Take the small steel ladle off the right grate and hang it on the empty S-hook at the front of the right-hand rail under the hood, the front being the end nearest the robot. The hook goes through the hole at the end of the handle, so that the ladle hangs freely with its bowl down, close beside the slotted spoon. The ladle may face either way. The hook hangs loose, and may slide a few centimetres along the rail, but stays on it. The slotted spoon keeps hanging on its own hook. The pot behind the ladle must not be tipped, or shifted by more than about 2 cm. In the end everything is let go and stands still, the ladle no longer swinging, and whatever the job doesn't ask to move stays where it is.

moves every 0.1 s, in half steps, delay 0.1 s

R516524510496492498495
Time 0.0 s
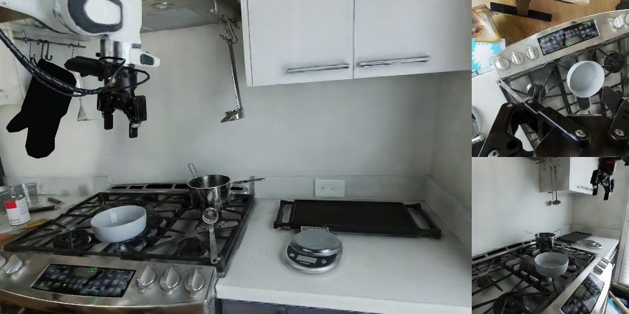C514 R423530444481598507416480551089e370462339

R534546519490486498495
R538550521490484498500
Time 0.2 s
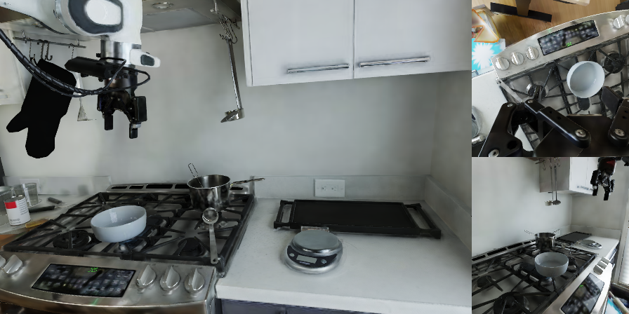C514 R423531444481598506416480550086e371461340

R551560530489480496494
R562562537488476495494
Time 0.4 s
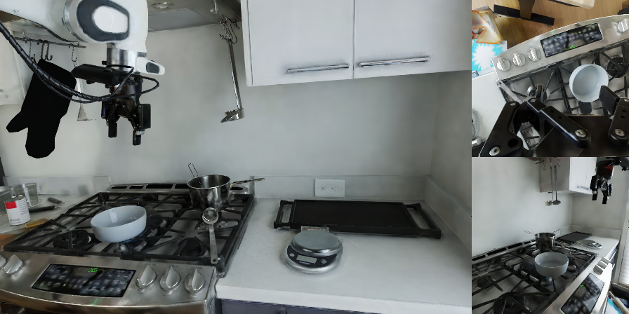C514 R425535445480598503414481548084e373461343

R569564542486474493495
R571568545486472493495
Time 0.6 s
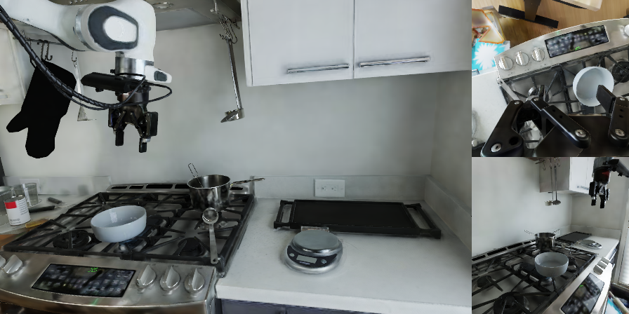C514 R428541446481598499412483544078e376461348

R572568547486472493495
R572570547485472492495
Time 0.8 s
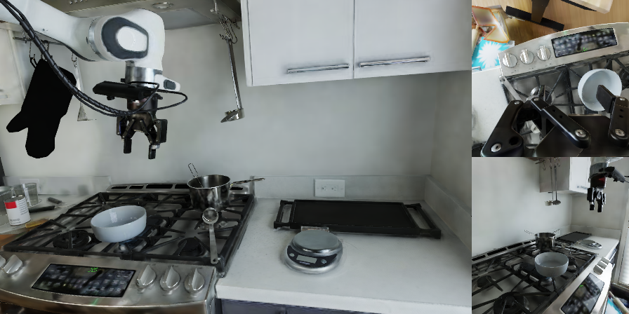C514 R432546448482598494409486539075e380461354

R559550540489478493500
R559550540489478493495
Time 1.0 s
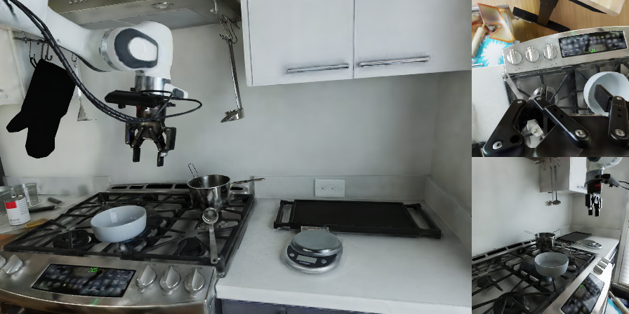C514 R437552451483598489407488535073e383462360

R562550540489476493495
R569558542488474492500
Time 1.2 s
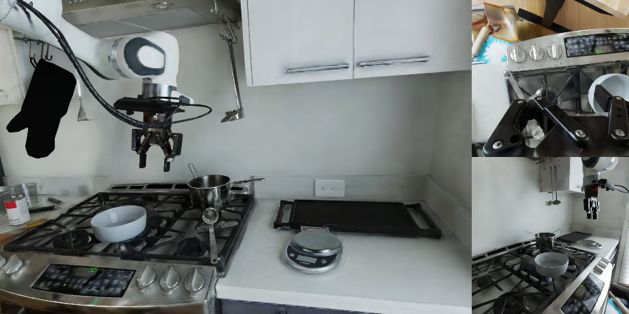C514 R440556452484598485405490531070e386463364

R558548538491478495500
R559552540491478495494
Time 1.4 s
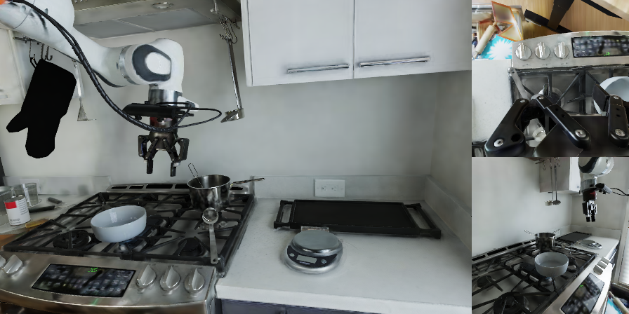C514 R443561454486597481404491526068e389465369

R563556541489476493494
R568562545486472493495
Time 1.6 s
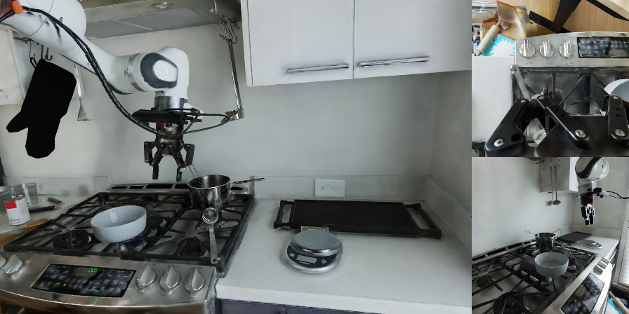C514 R446565456488597478403492522064e392467374

R557550541489478493500
R559554542491476495495
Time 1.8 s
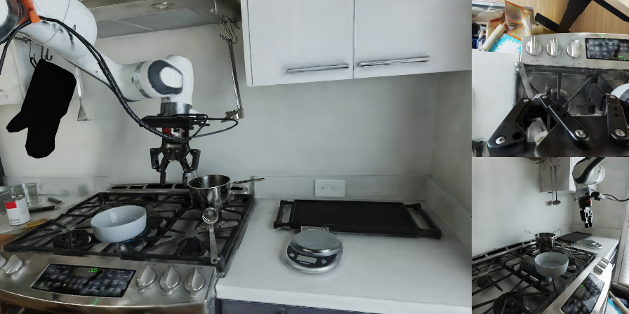C514 R450570458490596474402494516061e395469378

R563556544489476493495
R568560545488474495495
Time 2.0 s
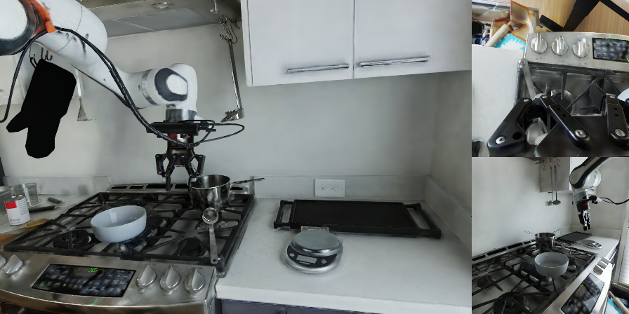C514 R453574459492595471401495512059e398472383

R559548540491478495500
R557554541491478495495
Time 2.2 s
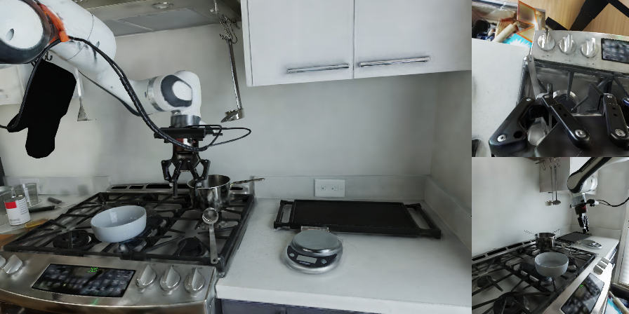C514 R457579461495595468400497507056e400475387

R560558541489476493495
R564564543488474495500
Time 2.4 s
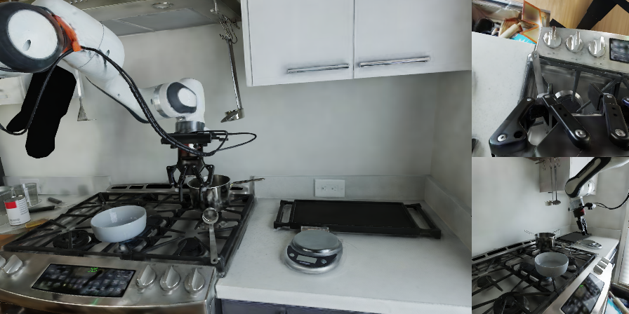C514 R460584463497594465400497502053e403479391

R553550536491480495500
R549558534492482496494
